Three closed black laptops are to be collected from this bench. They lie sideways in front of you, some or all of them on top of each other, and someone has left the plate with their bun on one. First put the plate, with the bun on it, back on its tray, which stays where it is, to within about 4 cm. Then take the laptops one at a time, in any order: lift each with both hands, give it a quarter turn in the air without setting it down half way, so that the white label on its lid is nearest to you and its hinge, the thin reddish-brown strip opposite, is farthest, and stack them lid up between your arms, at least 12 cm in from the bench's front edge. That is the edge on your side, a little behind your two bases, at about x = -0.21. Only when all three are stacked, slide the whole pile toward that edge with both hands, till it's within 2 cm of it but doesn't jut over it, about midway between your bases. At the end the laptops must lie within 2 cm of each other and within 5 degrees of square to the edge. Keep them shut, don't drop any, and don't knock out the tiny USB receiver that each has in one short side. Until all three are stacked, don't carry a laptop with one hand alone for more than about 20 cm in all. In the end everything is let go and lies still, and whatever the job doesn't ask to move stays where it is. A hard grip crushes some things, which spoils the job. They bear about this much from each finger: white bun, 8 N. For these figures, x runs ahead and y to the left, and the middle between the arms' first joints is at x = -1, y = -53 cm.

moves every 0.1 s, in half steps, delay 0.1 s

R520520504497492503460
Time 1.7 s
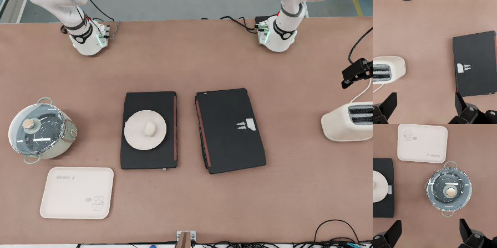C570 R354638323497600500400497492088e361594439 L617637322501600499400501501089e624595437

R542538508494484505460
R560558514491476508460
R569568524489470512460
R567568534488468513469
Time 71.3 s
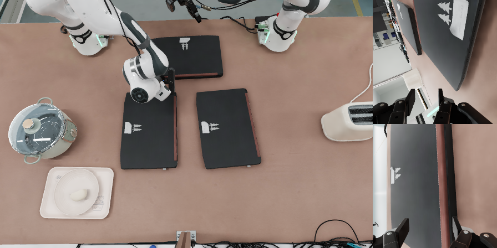C570 R469753410518568571501572430070e401616416 L518735478559537428504588548040e546656458

R439492500488490511507
R445486501492490512507
R449488502495490512506
R450490504498490513500
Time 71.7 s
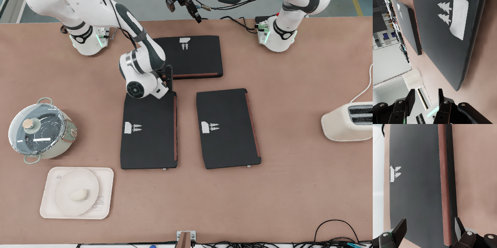C570 R468748408519572566502567426077e398611420 L518735477559537428504588548040e546656458

R448494508499490514500
R448496511500492516500
R448496511500492516500
R448496511500492516500
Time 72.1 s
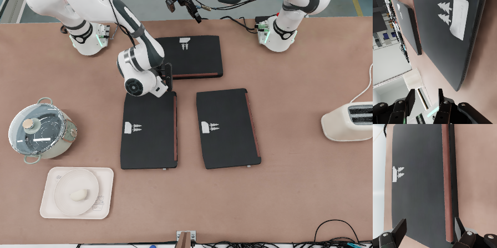C570 R468745407519573565503566425077e397609422 L518735477559537428504588548040e545656458

R448494511502492517500
R450498512502494517500
R450504512502494517500
R450510512502494517500
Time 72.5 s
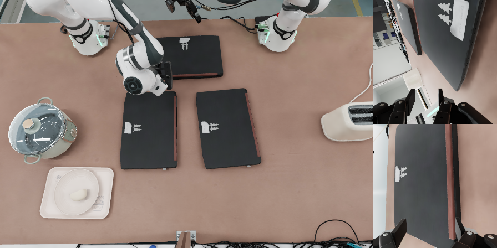C570 R468743407519573565504566425077e396608423 L517735477559537428504588548040e545656458

R450512512502494517500
R450514512503494519500
R451514511502494517500
R460512509502494514500
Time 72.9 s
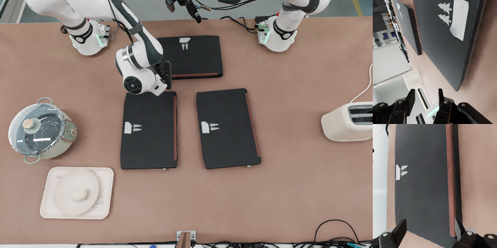C570 R466743408517573566503566425077e396608423 L517735477559537428504588548040e545656458

R474508507501496510500
R487504503
hold
hold
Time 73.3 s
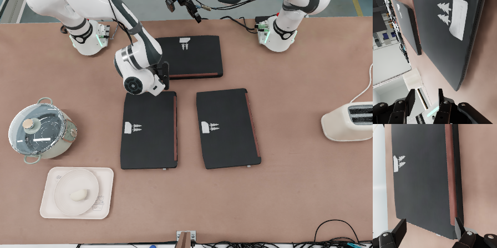C570 R461744409512574567500567426077e396608423 L517735478559537428504588548040e545656459

hold
hold
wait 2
L509474498499492496517
L517448498498482491517
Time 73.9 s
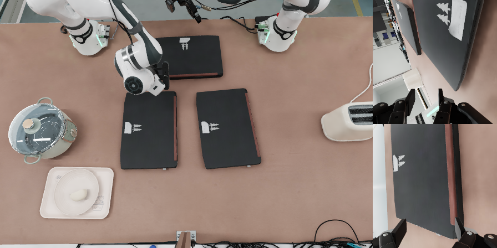C570 R461744409512574566500567426077e396608423 L518735478560536429504587548041e545656459

L526422496495474486517
L529406493494468484505
L526404490495470486500
L528402489497470487500
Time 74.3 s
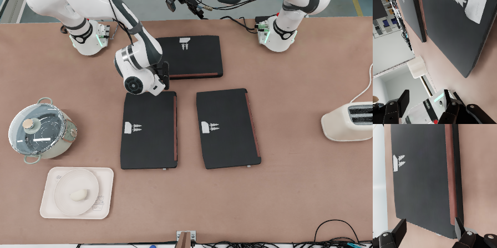C570 R461744409512574566500567426077e396608423 L521726478571530436507588548058e545656458

L529398488494468487500
L531398486494470487500
L531396486494470487500e515454471
L532396485494470487500e516450470
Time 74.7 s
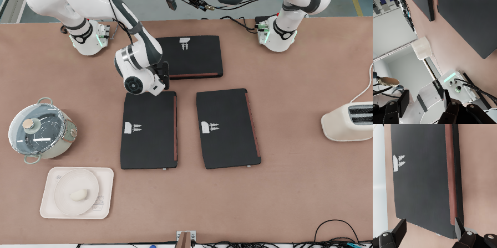C570 R461744409512574566500567426077e396608424 L526712478583521448508587548058e546654456

L532398485491470487500
L531396483489470488500
L534396484490470485500
L534400484491470487500
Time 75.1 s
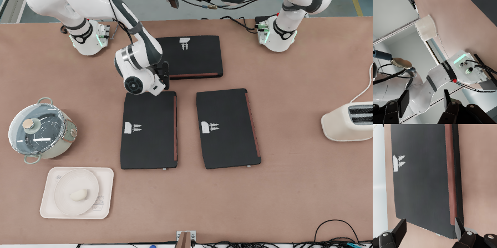C570 R461744409512574566500567426077e396608424 L530698478592512462508587549058e548650452

L537402481491468487500
L540400478491468487500
L541410477489470488500
L547410475489466488500
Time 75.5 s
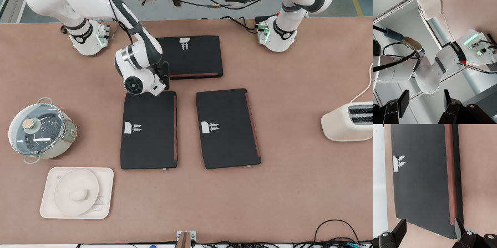C570 R461744409512574566500567426077e396608424 L533683477598503481507586550058e551644445

L554408474489460491500e566396447
L550428478489468494500e559406458
L551438473490464498500
L554442476493458501500
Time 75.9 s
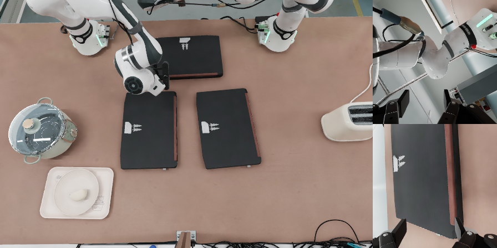C570 R461744409512574566500567426077e396608423 L536672473600498498503586551058e557635438

L555450475497450505500
L556458469497446508500
L555474465499444514500
L552486465502444517500
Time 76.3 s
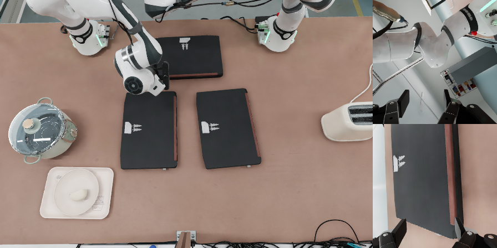C570 R461744409512574566500567426077e396608423 L539664468598500521488585552058e567625431

L549500468503446521500
L546510470504448523500
L543522473505450527500
L538528474505452527500
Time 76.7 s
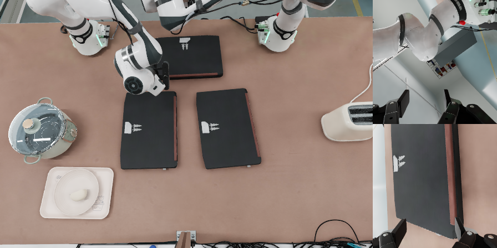C570 R461744409512574566500567426077e396608423 L542664461588509546465579551058e579615426

L536536474505454530500
L533542471507454532500
L530548471505454533500
L529552469506454534500
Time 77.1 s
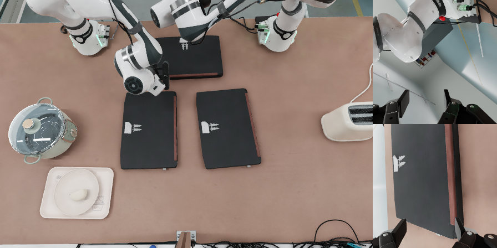C570 R461744409512574566500567426077e396608423 L543669455574519564443568546058e590608426

L527556471505456536500
L525558470503456537500
L523562472502456536500
L522564470501456537500
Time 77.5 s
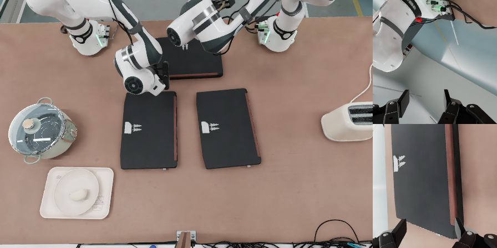C570 R461744409512574566500567426077e396608423 L543676449558526577425554538058e597604426

R507494499490500501463 L522568470501458537500
R513486497481498503463 L520568469501458537500
R522474494466498506464 L522568467499458538500
R524460494455498510481 L521568466499456538500
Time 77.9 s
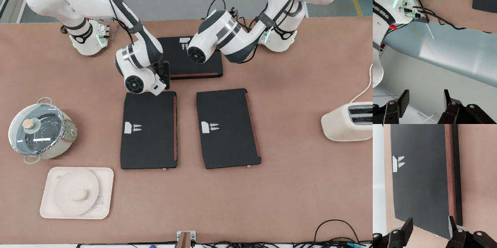C570 R462744408511576564501565424051e396607425 L543685442536532588410536523058e603601428

R527448497447498512500 L522568465498456537500
R522442504444500512500 L524568463496456535500
R518444505443500511500 L525568462495456537500
R517448504444500509500 L525568462492456536500
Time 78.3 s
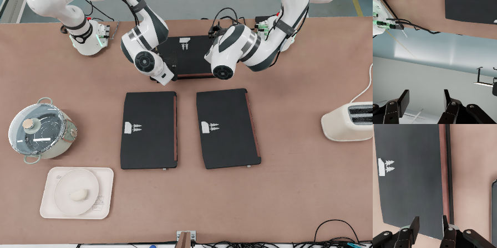C570 R470738406504591542501542409040e394602434 L543696433507535593401513503058e609600428

R523456501446502508500 L527568461492456536500
R531462499447502507500 L528568459489458536500
R544470496449502505500 L531566457486458536500
R556474494450502507500 L531564454485458534500
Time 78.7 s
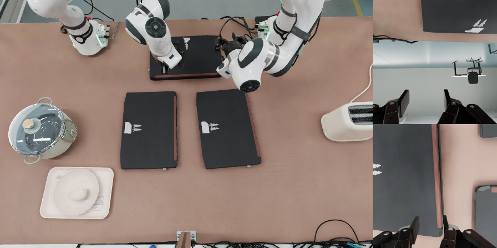C570 R475732404498599516502517401040e392599442 L544706425481536591402492483058e613600426

R571480493451504505500 L534562454484458533500
R587484490454504503500 L536560453481460533500
R576490492467504499500 L530546471484470522500
R584504487470502500500 L531542472485472519500
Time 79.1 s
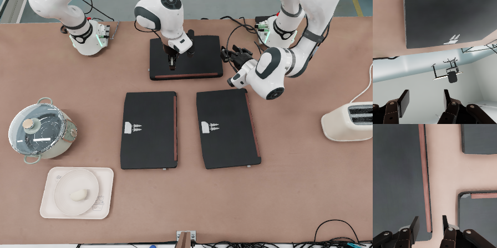C570 R483729403494600495502495400040e394599445 L546713417461536585409474469058e617600425

R589512480469502501500 L530542471482472519500
R585514478472504501500 L527540473483474517500
R592518480470502500500 L534542470481474517500
R595520480470502500500 L537544467479472519500
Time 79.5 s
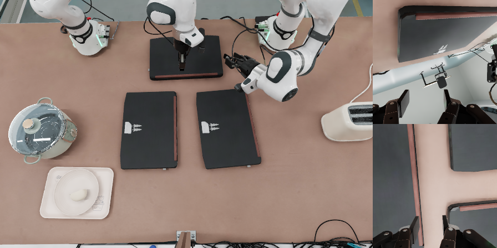C570 R496730401494598479502479402040e402603444 L549719410446538575417459461058e620600424

R583516480473502500500 L534540470479474516500
R588520479472500498500 L539542468476474516500
R591522476468498497500 L542542466474474515500
R579520478470500497500 L539538471477478513500
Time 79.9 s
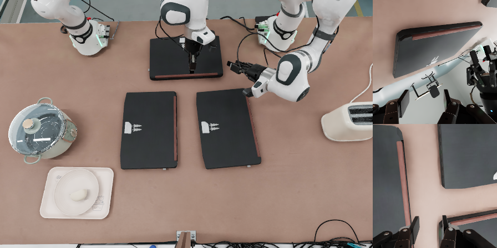C570 R507732397495594465504466406040e411609444 L552724402434540564427445459058e622600424

R583526480470498497500 L543536470474476510500
R589526477469498495500 L546536465471474510500
R578522479473498494500 L541532474474478507500
R582526478472498493500 L548530473470476505500
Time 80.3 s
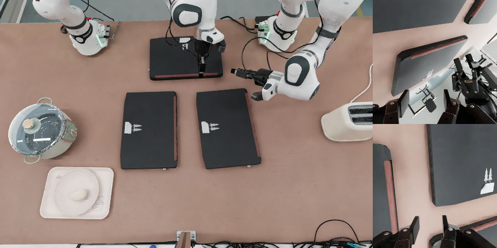C570 R518736394497588453505453412040e419617445 L556729395425543551436434461058e624600423

R586528477469496492500 L553530469466474504500
R573520480475496493500 L547522480472478501500
R579524481472496493500 L554520479467476499500
R585526478469496492500 L558520472463474501500
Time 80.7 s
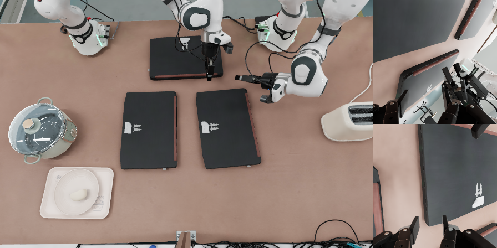C570 R527741390500582443506443418040e426625446 L560733387419546537443426465058e626600424

R568518483475496493500 L549514483470478497500
R566528487478496493500 L556516482469476498500
R560532487479496494500 L558518475465474499500
R556538485481498493500 L566522466457470500500
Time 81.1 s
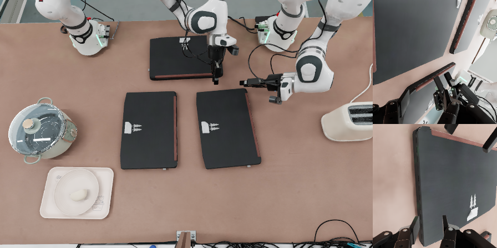C570 R535745387503576435507435424040e432634448 L565736380415548519448419474058e628599425

R555542486481498493500 L570526465457468500500
R545542490485498495500 L573526465456468502500
R536536495488498495500 L570528465457470500500
R527520500490498495500 L555524484470478500500
